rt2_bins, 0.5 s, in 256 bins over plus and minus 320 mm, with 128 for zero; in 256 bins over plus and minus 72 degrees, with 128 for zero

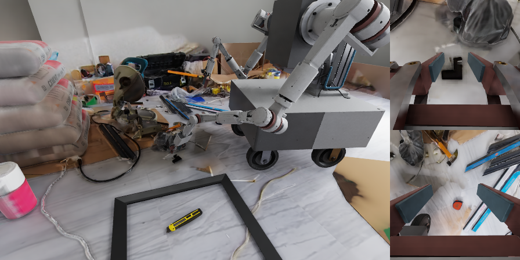R 392 -403 321, 26 1 -97, 2 -100 0, 78. L 605 38 63, 32 -44 -84, -81 -59 0, 45. Camera 551 992 733, -6 -87 -49, -100 6 0

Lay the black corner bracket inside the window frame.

0 128 128 128 128 128 128 0 127 128 119 127 129 127 105
